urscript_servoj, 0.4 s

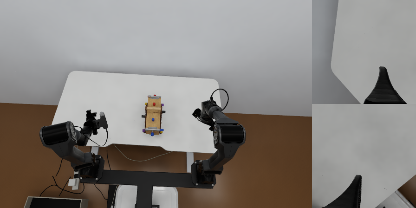R joints 3 94 -46 -10 41 52, 276 -316 198, 10 -13 -99, -68 -73 3, 96. L joints 17 87 -3 24 -40 69, 268 323 194, 70 2 -72, -70 -23 -68, 49. Camera -146 -27 1200, 47 0 -89, 5 -100 2
servoj([0.0610, 1.6376, -0.8096, -0.1674, 0.7122, 0.9112]) # right
rq_move(10) # right
servoj([0.2994, 1.5244, -0.0501, 0.4236, -0.7033, 1.2111]) # left
rq_move(129) # left

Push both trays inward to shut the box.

servoj([0.0617, 1.6487, -0.7968, -0.1764, 0.7012, 0.9206]) # right
rq_move(7) # right
servoj([0.3058, 1.5366, -0.0440, 0.4199, -0.7125, 1.2266]) # left
rq_move(127) # left
